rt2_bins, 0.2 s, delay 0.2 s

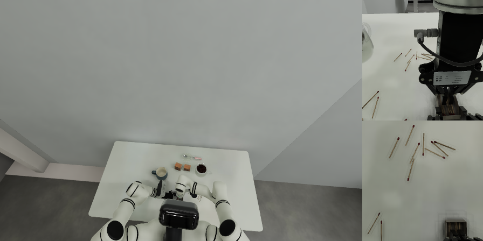R 251 -46 22, 0 0 -100, -100 7 0, 4. L 251 -17 16, -6 -78 -62, -100 8 1, 31. Camera -43 -13 1319, 62 -3 -79, -1 -100 3

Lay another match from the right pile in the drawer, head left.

0 132 119 132 128 127 168 212 128 128 128 128 128 128 132
